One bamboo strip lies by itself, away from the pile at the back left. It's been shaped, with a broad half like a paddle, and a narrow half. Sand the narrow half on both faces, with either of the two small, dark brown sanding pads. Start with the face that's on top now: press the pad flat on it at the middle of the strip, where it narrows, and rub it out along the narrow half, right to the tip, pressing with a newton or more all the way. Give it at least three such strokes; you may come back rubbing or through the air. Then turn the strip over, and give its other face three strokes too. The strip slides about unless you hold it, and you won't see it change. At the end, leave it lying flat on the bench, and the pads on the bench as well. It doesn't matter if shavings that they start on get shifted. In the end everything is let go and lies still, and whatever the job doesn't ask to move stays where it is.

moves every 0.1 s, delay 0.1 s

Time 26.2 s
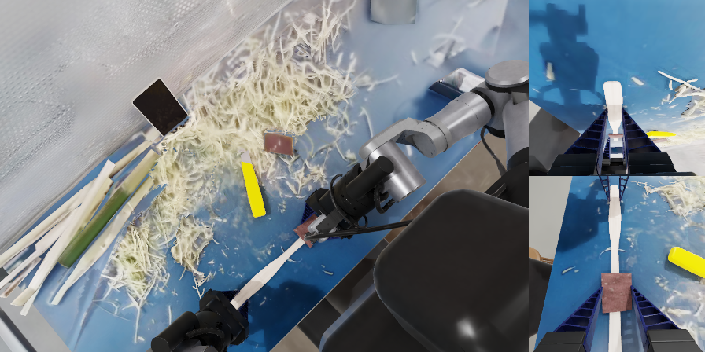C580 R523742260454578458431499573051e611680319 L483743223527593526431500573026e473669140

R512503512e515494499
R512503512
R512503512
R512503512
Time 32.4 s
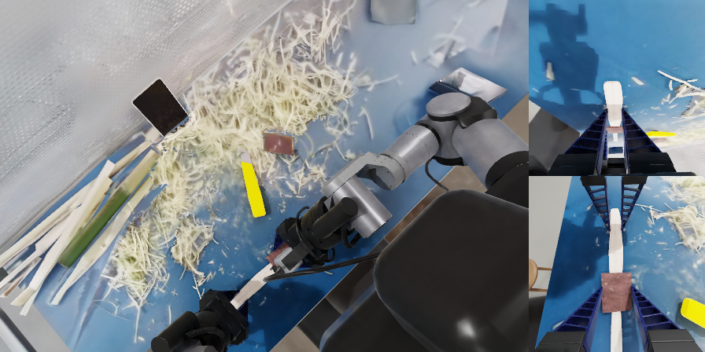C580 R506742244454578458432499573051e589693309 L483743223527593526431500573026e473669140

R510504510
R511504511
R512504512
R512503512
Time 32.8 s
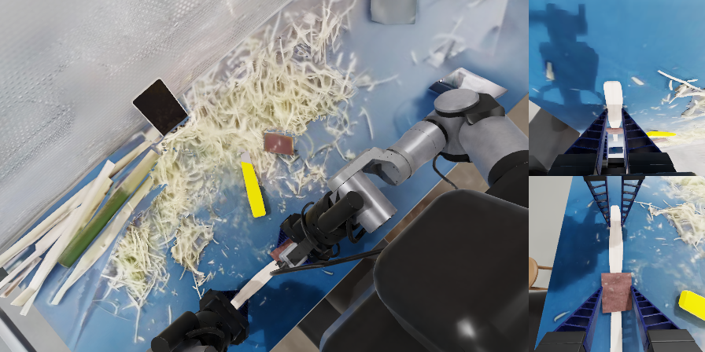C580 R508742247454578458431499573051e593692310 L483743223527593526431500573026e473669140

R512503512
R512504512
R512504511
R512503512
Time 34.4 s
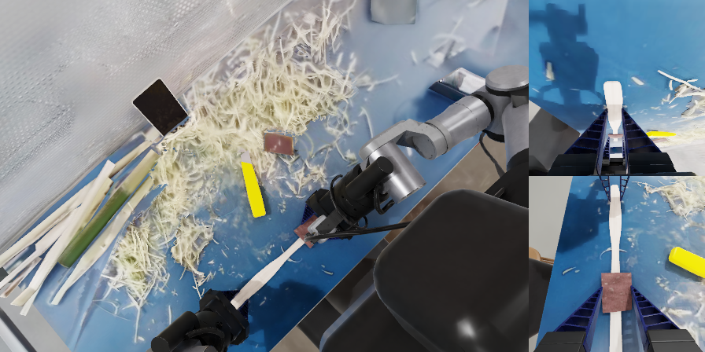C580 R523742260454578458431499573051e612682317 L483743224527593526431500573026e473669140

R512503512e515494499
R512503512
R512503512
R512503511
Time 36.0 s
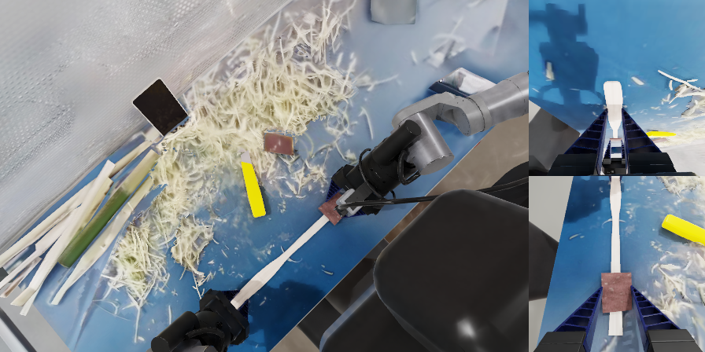C580 R537742273454578458431499573051e629665319 L483743224527593526431500573026e473669140

R511503513
R512503513
R512503513
R512503513
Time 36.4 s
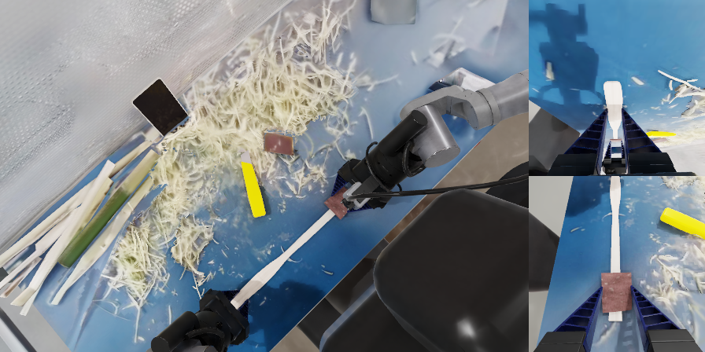C580 R541742277454578458431499573051e632660319 L483743224527593526431500573026e473669140

R511503512
R511503512
R512503513
R511503512
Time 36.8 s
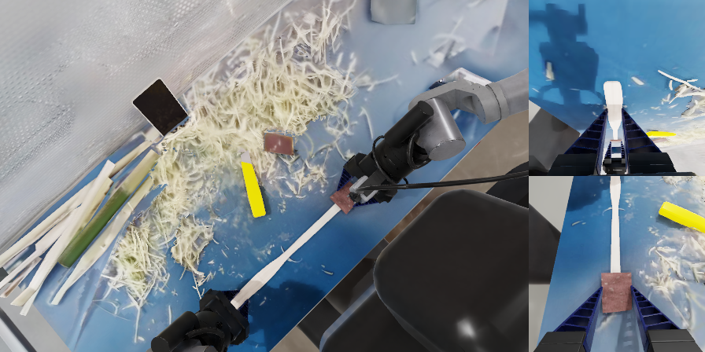C580 R545742280454578458431499573051e634656319 L483743224527593526431500573026e473669140

R510503511
R507503508
R504503506
R503503505
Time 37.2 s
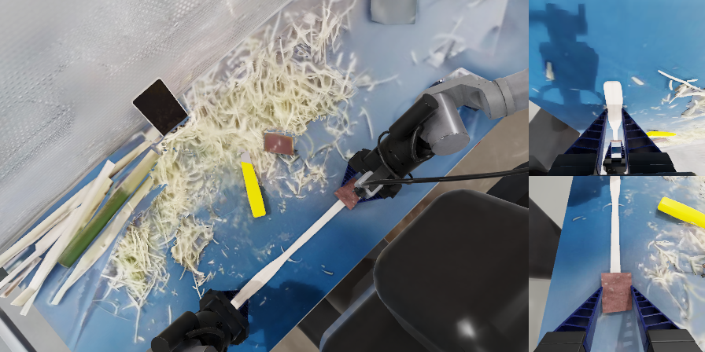C580 R547742282454578458431499573051e635653319 L483743224527593526431500573026e473669140

R503503505
R503503504
R503503504
R503503504
R503503504
R503499504
R503495505
R496492497
R486489487
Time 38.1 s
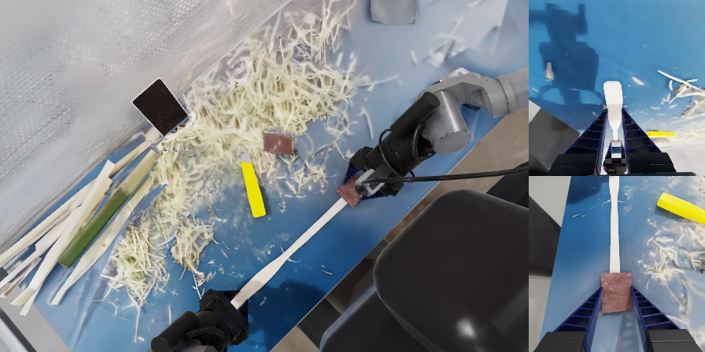C580 R548742283455579459432500573051e635653319 L483743224527593526431500573026e473669140

R469490472
R458494462
R448494450
R445496447
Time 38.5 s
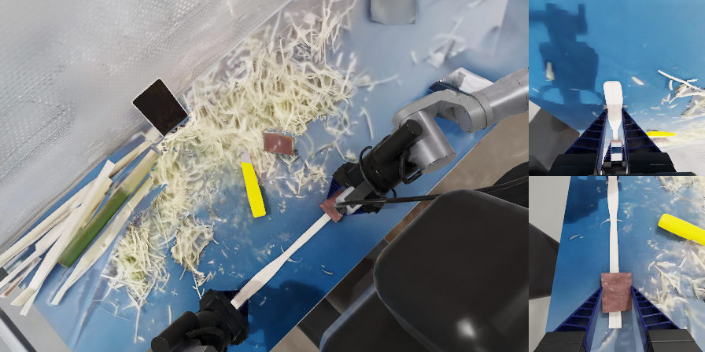C580 R535740272455580459433500574051e625667319 L483743224527593526431500573026e473669140

R446497448
R449501451e433549474
R458503460e446535473
R466504467
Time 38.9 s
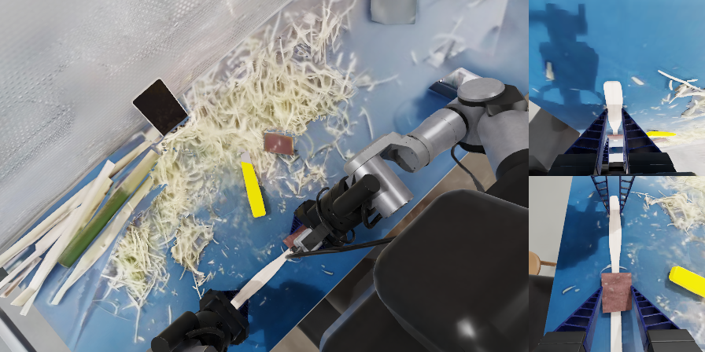C580 R514740251455579459432499573051e600689313 L483743224527593526431500573026e473669140

R480505483
R490505491
R496504498
R498502499
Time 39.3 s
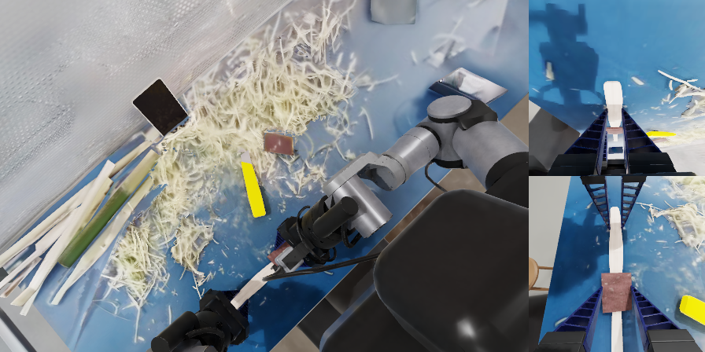C580 R506742244455579459432499573051e589695307 L483743224527593526431500573026e473669140

R499503500
R500504501
R500504501
R501504501
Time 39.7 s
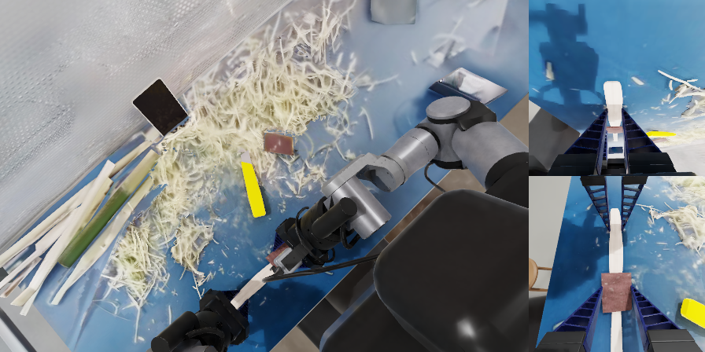C580 R506742244454579458432499573051e589695307 L483743224527593526431500573026e473669140

R501503501
R501503501
R501503501
R501503501
R501503501
R501503501
R503503503
R505503505
R508503507
R510503509
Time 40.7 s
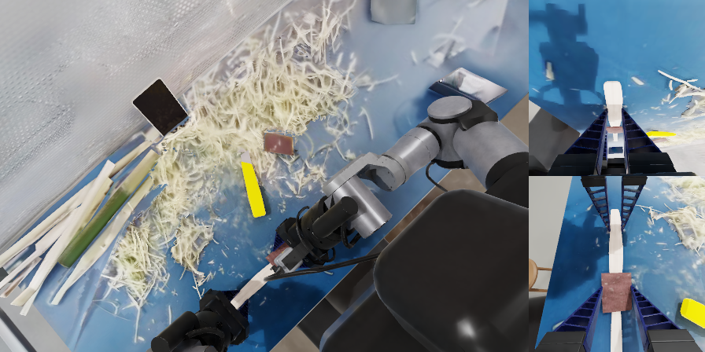C580 R506742244454578458432499573051e590695307 L483743224527593526431500573026e473669140

R511503511
R512503512
R512503512
R511503511
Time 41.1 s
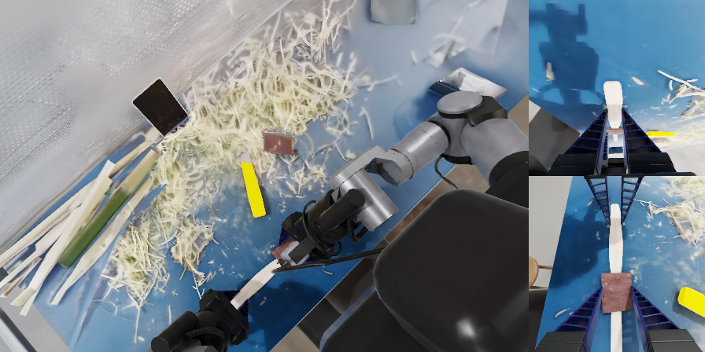C580 R509742247454578458431499573051e594693309 L483743224527593526431500573026e473669140

R511503511
R512503512
R512503512
R512503512
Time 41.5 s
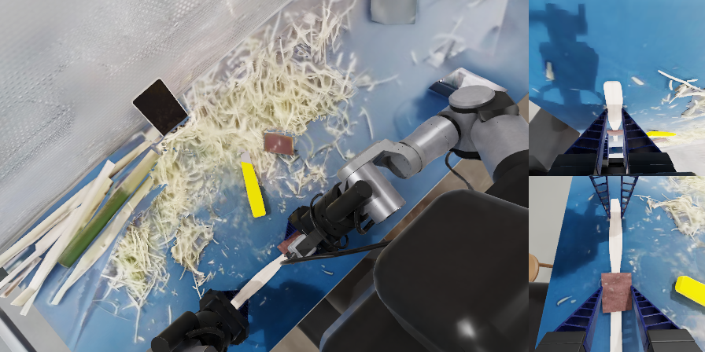C580 R513742251454578458431499573051e599691311 L483743224527593526431500573026e473669140

R512503511
R512503511
R512503511
R512503512
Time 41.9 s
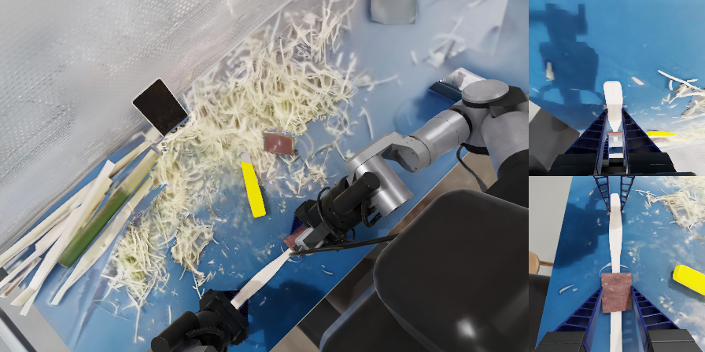C580 R516742254454578458431499573051e604689313 L483743224527593526431500573026e473669140

R512503512
R512503512
R512503512
R512503511
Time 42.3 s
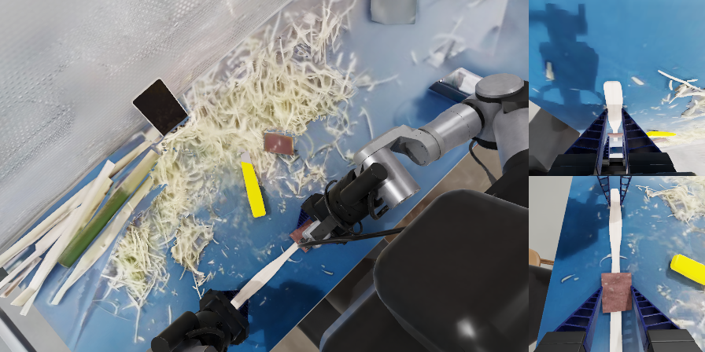C580 R520742257454578458431499573051e609686315 L483743224527593526431500573026e473669140

R512503511
R512503512
R512503512
R512503512e514494499
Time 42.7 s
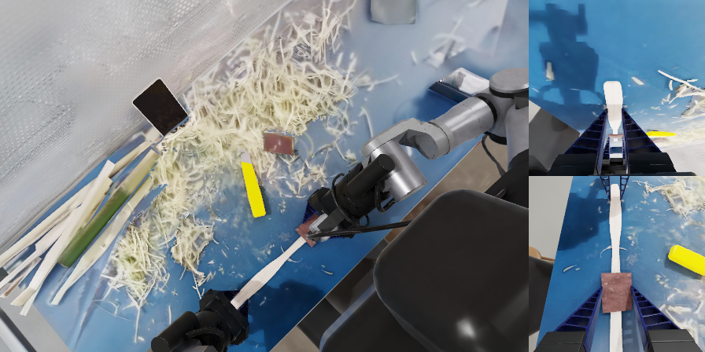C580 R524742261454578458431499573051e614682316 L483743224527593526431500573026e473669140

R512503512e514494499
R512503511
R512503512
R512503512
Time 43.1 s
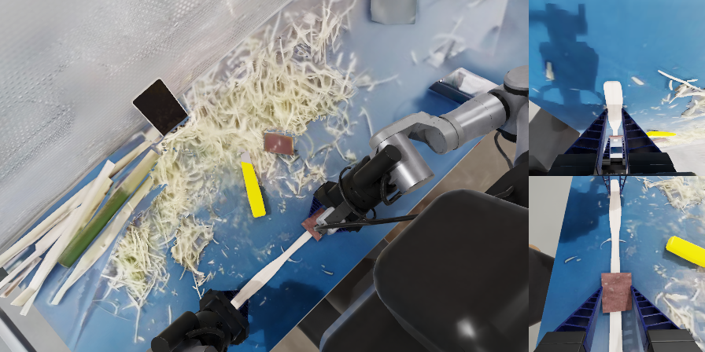C580 R527742264454578458431499573051e619680316 L483743224527593526431500573026e473669140

R512503512
R512503512
R512503512
R512503512
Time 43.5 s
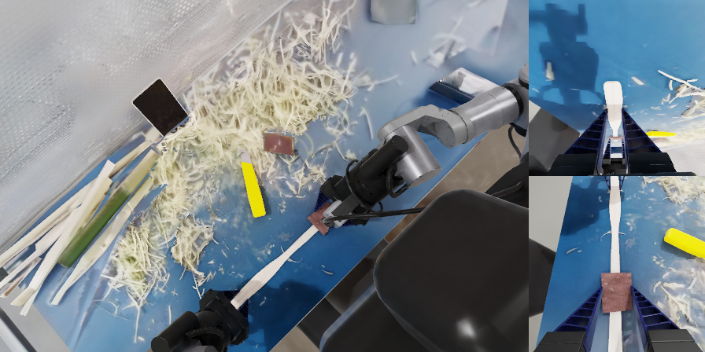C580 R531742268454578458431499573051e623675317 L483743224527593526431500573026e473669140

R512503511
R512503512
R512503512
R512503512
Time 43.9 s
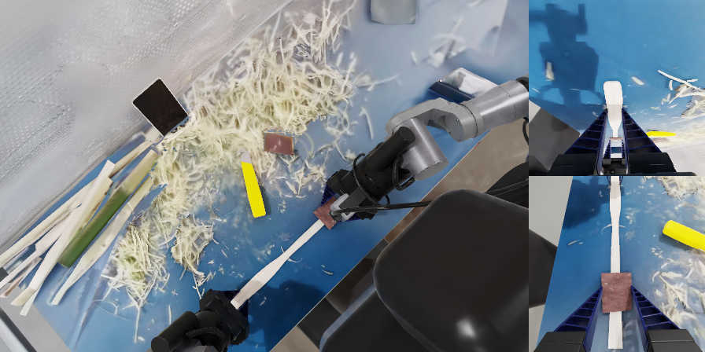C580 R534742271454578458431499573051e627671318 L483743224527593526431500573026e473669140

R512503512
R512503512
R511503512
R511503513
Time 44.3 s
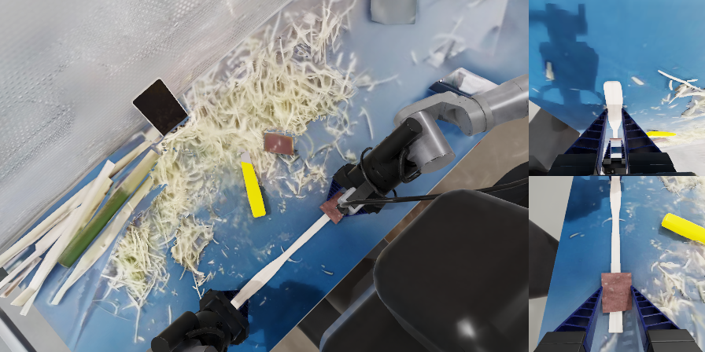C580 R538742274454578458431499573051e630666318 L483743224527593526431500573026e473669140

R511503513
R512503513
R512503513
R512503513
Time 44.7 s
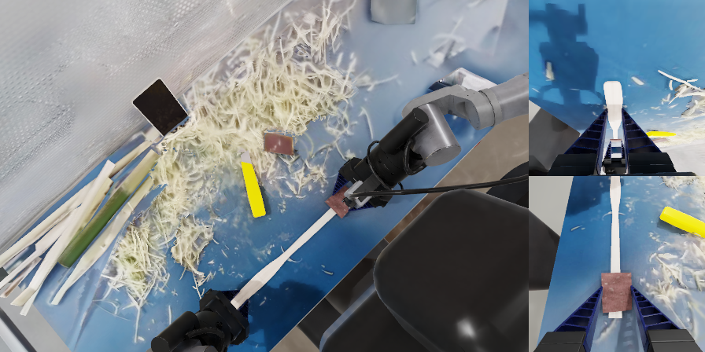C580 R542742278454578458431499573051e633661318 L483743224527593526431500573026e473669140

R511503512
R511503512
R511503512
R510503511
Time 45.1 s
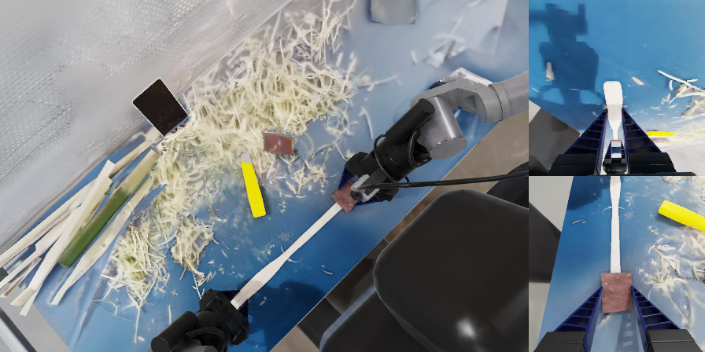C580 R545742281454578458431499573051e635657318 L483743224527593526431500573026e473669140

R507503508
R504503506
R503503505
R503503505
